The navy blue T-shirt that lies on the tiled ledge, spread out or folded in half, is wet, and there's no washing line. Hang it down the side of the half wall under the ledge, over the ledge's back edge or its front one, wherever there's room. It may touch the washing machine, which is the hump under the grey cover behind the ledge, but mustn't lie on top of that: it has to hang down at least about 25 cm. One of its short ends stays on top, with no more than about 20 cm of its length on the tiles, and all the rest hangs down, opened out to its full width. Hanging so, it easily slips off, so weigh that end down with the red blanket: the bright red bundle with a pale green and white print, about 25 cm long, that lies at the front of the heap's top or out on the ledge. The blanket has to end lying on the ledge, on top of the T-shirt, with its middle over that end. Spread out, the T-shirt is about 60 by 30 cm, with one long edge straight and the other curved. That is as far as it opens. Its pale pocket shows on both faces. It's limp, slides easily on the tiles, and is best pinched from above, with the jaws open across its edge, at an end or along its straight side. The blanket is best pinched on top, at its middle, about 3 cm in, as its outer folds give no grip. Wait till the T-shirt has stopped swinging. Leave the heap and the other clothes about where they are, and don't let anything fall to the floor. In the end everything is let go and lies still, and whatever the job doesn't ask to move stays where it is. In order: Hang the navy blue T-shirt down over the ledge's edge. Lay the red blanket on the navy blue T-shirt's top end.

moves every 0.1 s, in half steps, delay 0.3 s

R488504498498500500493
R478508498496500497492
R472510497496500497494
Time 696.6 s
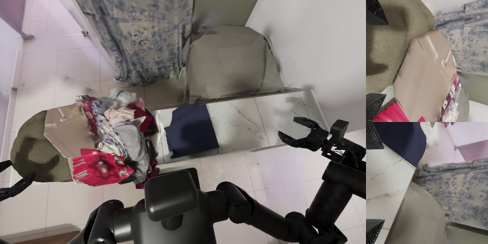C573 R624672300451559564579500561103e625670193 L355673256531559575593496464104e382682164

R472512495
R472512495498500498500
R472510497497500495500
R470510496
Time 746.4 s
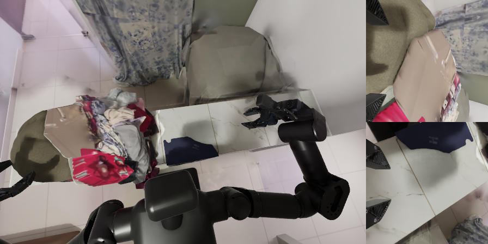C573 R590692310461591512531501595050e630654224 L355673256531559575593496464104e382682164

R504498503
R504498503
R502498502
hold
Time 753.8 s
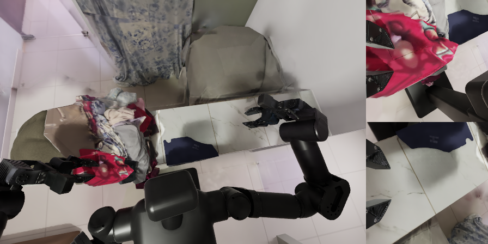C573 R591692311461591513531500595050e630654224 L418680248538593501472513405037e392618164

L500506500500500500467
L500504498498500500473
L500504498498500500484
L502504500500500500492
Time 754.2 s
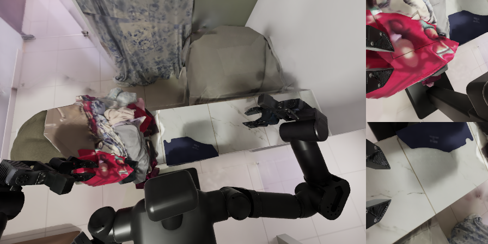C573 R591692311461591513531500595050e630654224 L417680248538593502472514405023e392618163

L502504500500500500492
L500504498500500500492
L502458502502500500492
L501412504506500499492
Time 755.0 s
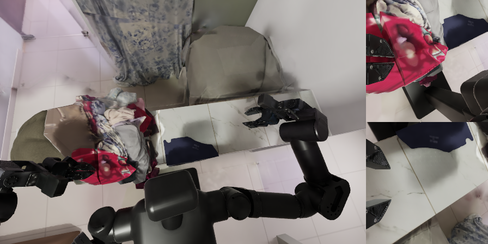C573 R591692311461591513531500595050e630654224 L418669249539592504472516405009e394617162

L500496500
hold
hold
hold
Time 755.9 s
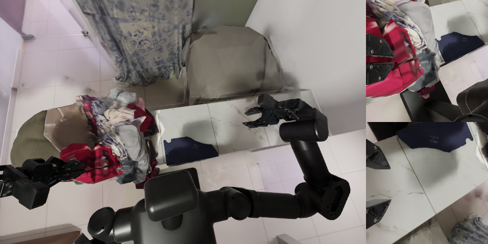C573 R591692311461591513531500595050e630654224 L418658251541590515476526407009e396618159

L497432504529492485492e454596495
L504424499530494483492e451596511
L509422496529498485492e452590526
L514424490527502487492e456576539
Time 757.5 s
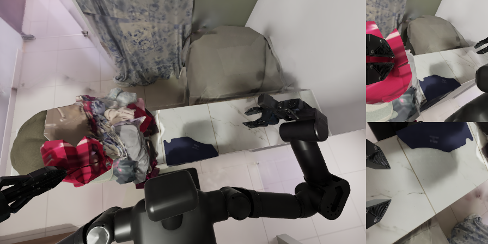C573 R591691311461591513531500595050e630654224 L420627248556568548493561421009e376653168

hold
hold
hold
hold
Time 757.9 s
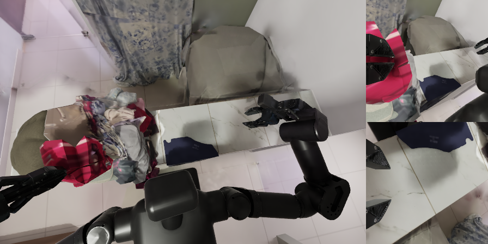C573 R591691311461591513531500595050e630654224 L420627248556568548493561421009e376653168

hold
hold
hold
hold
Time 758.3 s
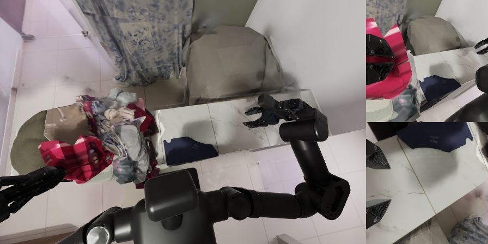C573 R591691311461591513531500595050e630654224 L420627248556568548493561421009e376653168

hold
hold
hold
hold
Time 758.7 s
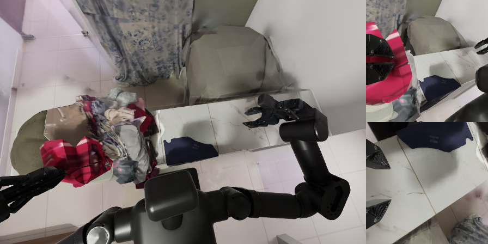C573 R591691311461591513531500595050e630654224 L420627248556568548493561421009e376653168

hold
hold
hold
hold
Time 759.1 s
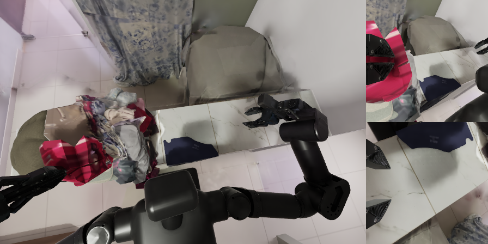C573 R591691311461591513531500595050e630654224 L420627248556568548493561421009e376653168

hold
hold
hold
hold
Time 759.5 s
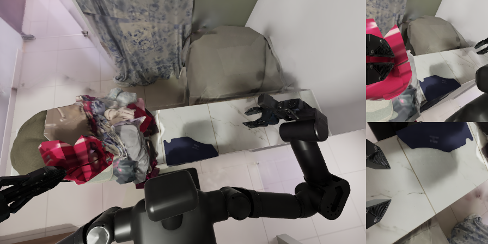C573 R591691311461591513531500595050e630654224 L420627248556568548493561421009e376653168

hold
hold
hold
hold
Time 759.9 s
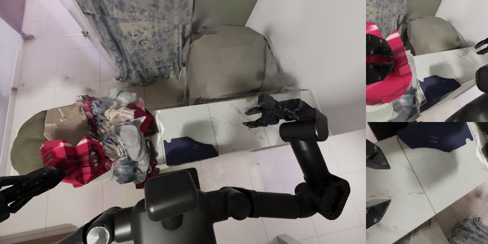C573 R591691311461591513531500595050e630654224 L420627248556568548493561421009e376653168

hold
hold
hold
hold
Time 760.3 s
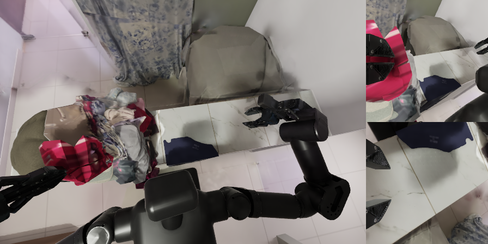C573 R591691311461591513531500595050e630654224 L420627248556568548493561421009e376653168

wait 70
L504500503498500498492e500500502
L511500516499504494492e493500515
L524500533498508489492e483498536
L537500550494512487492e477496557
L553500563493516484492e473494576
L567504576490518480492e472494593
L584512583486520479492e476492607
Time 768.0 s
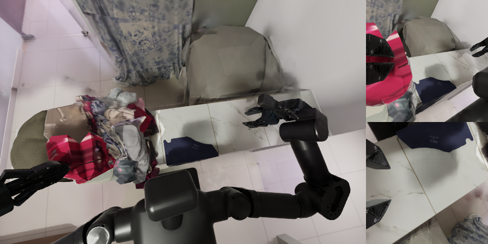C573 R591691311461591513531500595050e630654224 L422627252560566546494561421009e375653171

L602516586483520481492e483490621
L621524584483520485492e494486631
L634534578479520490492e504482639
L648554570475520493492e519482646
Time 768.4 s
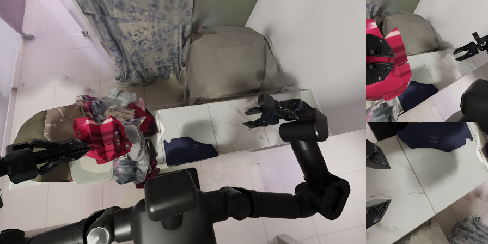C573 R591691311461591513531500595050e630654224 L437628269574558534494555417009e369651192

L660568559472518499492e534480647
L667578542475518505492e548478643
L668592525475518512492e564478638
L661604508479516516492e574478626
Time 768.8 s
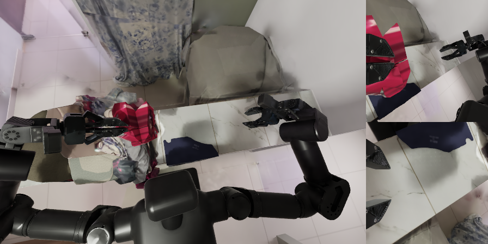C573 R591691311461591513531500595050e630654224 L463636286581556517489543410009e371648218

L652612492482514521492e583480613
L639616477485512524492e589480602
L620616468489512526492e591482588
L601612462493512527492e590484574
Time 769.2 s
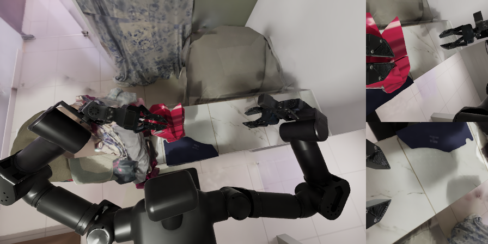C573 R591691311461591513531500595050e630654224 L495655292577564501479527406009e384644244

L583602461497510526492e585486559
L562590461500508522492e575490545
L545574466501508518492e561492534
L529556473499508514492e547494523
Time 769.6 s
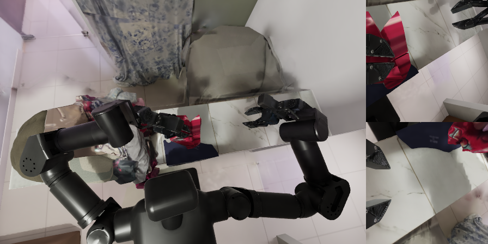C573 R591691311461591513531500595050e630654224 L517677287565576492470516406009e401641261

L517532483500504508492e528496513
L507512495e511498504
hold
hold
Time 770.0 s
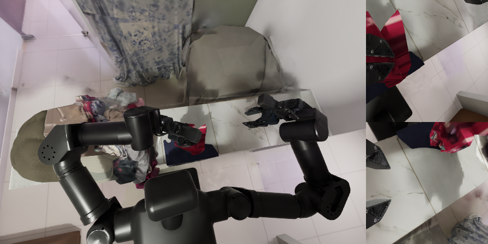C573 R591691311461591513531500595050e630654224 L525691281555583489464512407009e411640267

hold
hold
hold
hold
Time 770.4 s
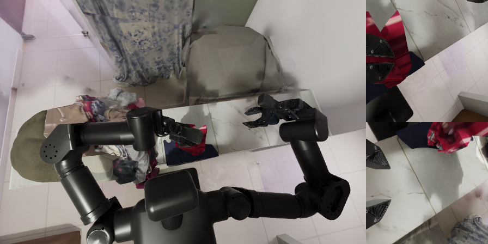C573 R591691311461591513531500595050e630654224 L526692281555583490464512407009e413640268

hold
hold
hold
hold
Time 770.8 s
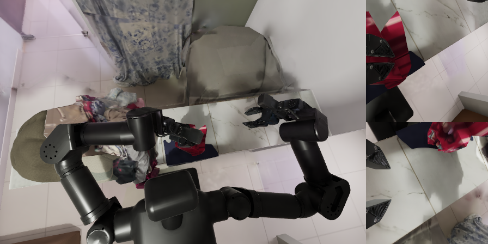C573 R591691311461591513531500595050e630654224 L526692281555583490464512407009e413640268

hold
hold
hold
hold
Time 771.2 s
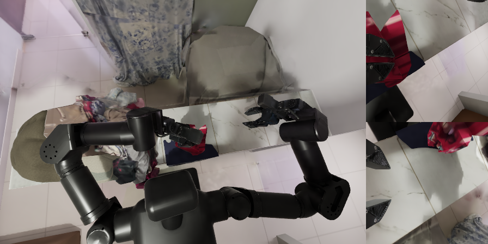C573 R591691311461591513531500595050e630654224 L526692281555583490464512408009e413640268

hold
hold
hold
hold
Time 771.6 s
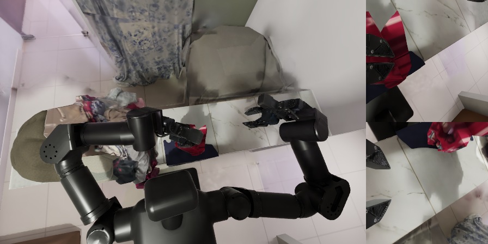C573 R591691311461591513531500595050e630654224 L526692281555583490464512408009e413640268

hold
hold
hold
hold
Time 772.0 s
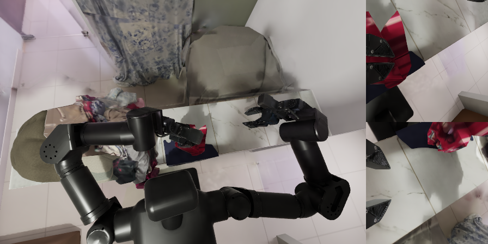C573 R591691311461591513531500595050e630654224 L526692281555583490464512408009e413640268

hold
hold
hold
hold
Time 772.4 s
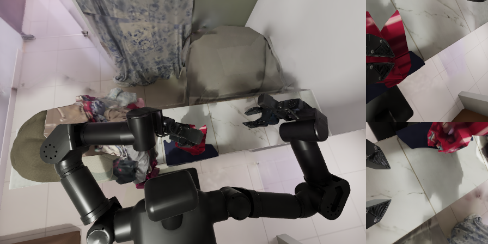C573 R591691311461591513531500595050e630654224 L526692281555583490464512408009e413640268

hold
hold
hold
hold
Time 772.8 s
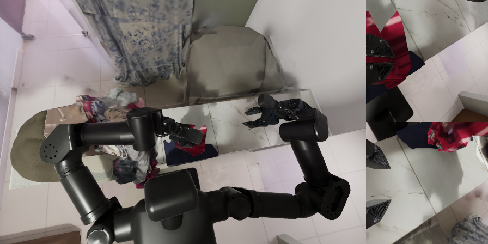C573 R591691311461591513531500595050e630654224 L526692281555583490464512408009e413640268

hold
hold
hold
hold
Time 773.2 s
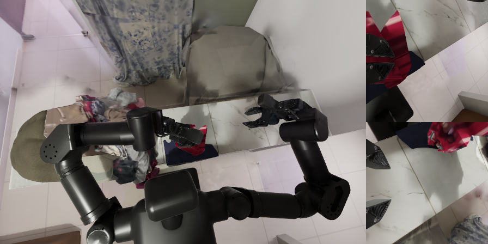C573 R591691311461591513531500595050e630654224 L526692281555583490464512408009e413640268

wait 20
L494510499500500502492
L488520498501500504492
L484528499
L484528501501500504492
L484528499
L484526497501500504492
L484528499
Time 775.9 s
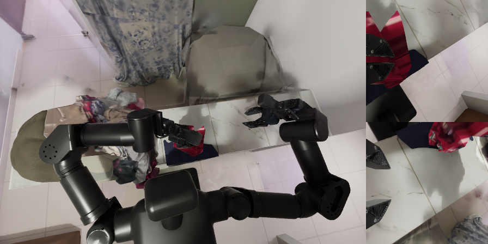C573 R591691311461591513531500595050e630654224 L524695281553584490463512408009e412640268

L486528501501498504492
L484530499501498506492
L484530499
L484530497501500504492
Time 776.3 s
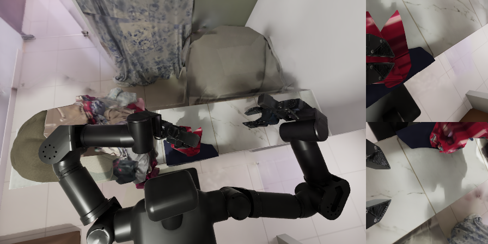C573 R591691311461591513531500595050e630654224 L521700280551586491463512408009e410642267

L486530499
L486530497501500504492
L486530499501498506492
L486530499501498506492
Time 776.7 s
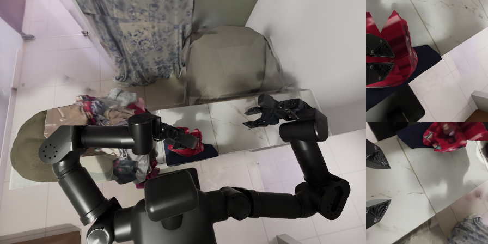C573 R591691311461591513531500595050e630654224 L518706280548587492463512408009e409643267

L486530499
L484530497501500504492
L486528499501498504492
L488530498501498506492
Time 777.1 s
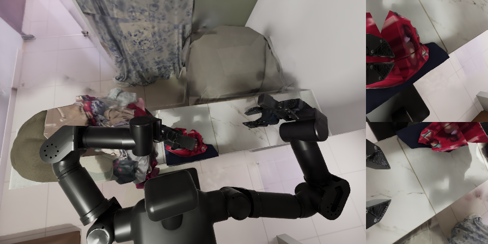C573 R591691311461591513531500595050e630654224 L516711280545589493463512408009e409644267

L490532498
L493534497501500504492
L494534497501500506492
L493532497501500506492
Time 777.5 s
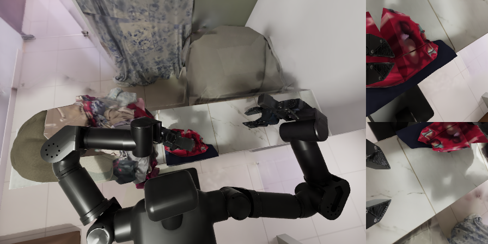C573 R591691311461591513531500595050e630654224 L513716280542590495463512408009e408646267

L494528497
L494528499501500504492
L493526497
L494524497501500504492
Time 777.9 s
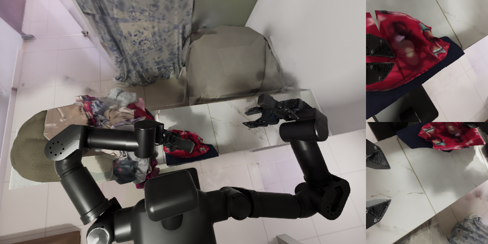C573 R591691311461591513531500595050e630654224 L512722280539592496463512408009e409647268

L494520497
L496514497500498502514
L496508497498498502508
L496506497498500502506
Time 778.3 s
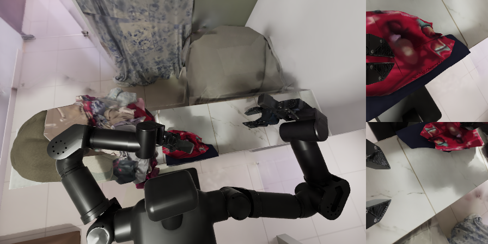C573 R591691311461591513531500595050e630654224 L511726280538593497463512408009e410649268

L498504498
hold
hold
L500494500500500500508
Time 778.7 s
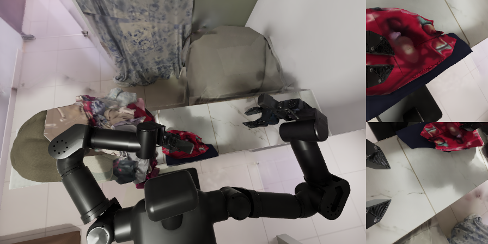C573 R591691311461591513531500595050e630654224 L511727280537593497463512408016e410649269

L500486500500500500508
L500462502500500500515
L499444504502500500511
L500458508502500500508
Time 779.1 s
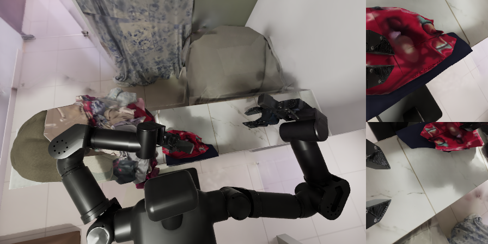C573 R591691311461591513531500595050e630654224 L511727280537593497463511408018e410649269

L501482506
L502496502
hold
L501450506500500492509
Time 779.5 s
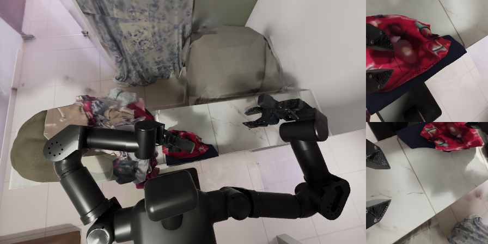C573 R591691311461591513531500595050e630654224 L511719280536593496463511408031e410645268

L499404514497500483509
L499376526498498479516
L498378524498498479512
L501424516500500488508
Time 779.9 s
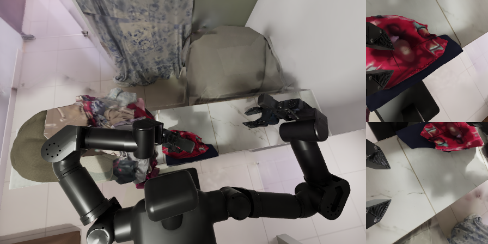C573 R591691311461591513531500595050e630654224 L511717279538592494462510408034e409644267

L498472510
hold
hold
hold
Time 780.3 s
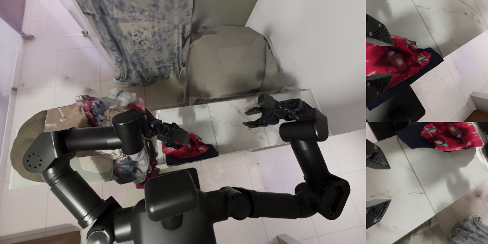C573 R591691311461591513531500595050e630654224 L511696282549587493464513408049e402639262

hold
hold
hold
hold
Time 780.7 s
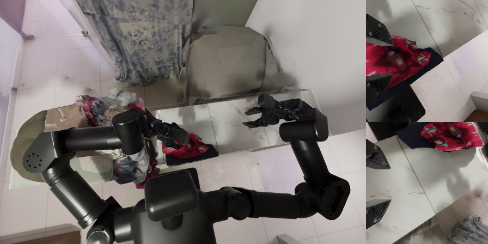C573 R591691311461591513531500595050e630654224 L511696282549587493464513408049e402639262

hold
hold
hold
hold
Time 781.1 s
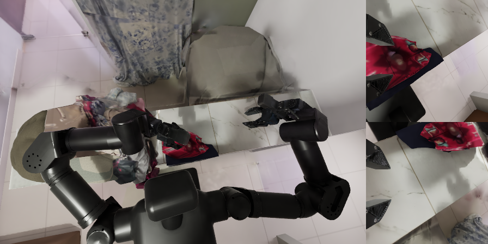C573 R591691311461591513531500595050e630654224 L511695283549587493464513408049e402639262

hold
hold
hold
hold
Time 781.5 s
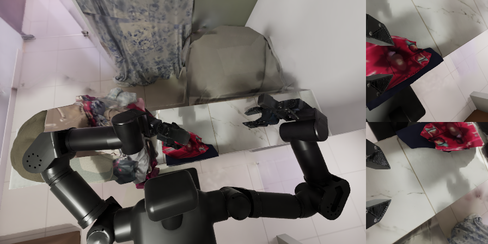C573 R591691311461591513531500595050e630654224 L511695283549587493464513408049e402639262

done
